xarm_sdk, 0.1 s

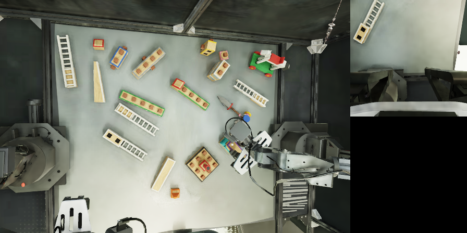R 11 -179 76, 0 4 -100, -69 72 3, 31. L -107 304 198, -5 -1 -100, -100 1 5, 54. Camera 144 198 711, -3 -24 -97, 1 -97 24
right.set_servo_cartesian([11.1, -178.8, 75.5, 178.3, 1.6, -136.0])
right.set_gripper_position(481)
left.set_servo_cartesian([-106.6, 304.3, 197.6, 177.3, -0.8, -90.7])
left.set_gripper_position(850)

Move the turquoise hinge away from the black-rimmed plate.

right.set_servo_cartesian([9.6, -181.4, 69.5, 179.4, 0.6, -135.5])
right.set_gripper_position(0)
left.set_servo_cartesian([-106.5, 304.4, 197.8, 177.3, -0.8, -90.6])
